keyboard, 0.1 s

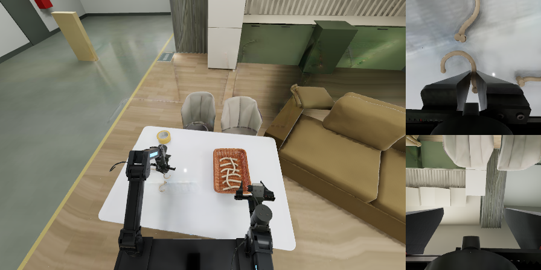R 221 730 334, 8 13 99, -100 3 8, 86. L -281 1013 542, 0 100 -3, -97 1 25, 7. Camera 1052, -1 75 66, 100 1 0

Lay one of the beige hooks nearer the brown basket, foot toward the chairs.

L> d14 r1 s4 e2 x7
